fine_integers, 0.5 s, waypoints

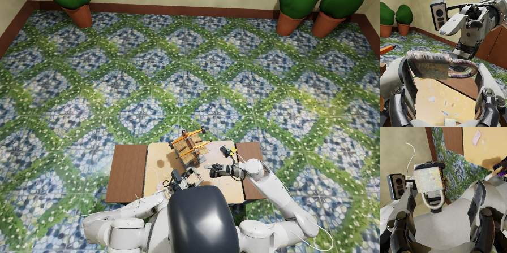R 313 -81 297, 9 89 -45, -14 -44 -89, 74. L 289 -30 298, 56 -79 24, -82 -51 24, 80. Camera 40 28 1324, 46 -1 -89, 3 -100 2
31302,-8070,29710,-20296,1990,-92,7390,28881,-2954,29794,14342,-5217,16062,8037

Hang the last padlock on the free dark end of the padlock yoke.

31994,-9402,23318,-19166,9312,2240,7408,30806,9608,23735,15013,-2212,11989,5814
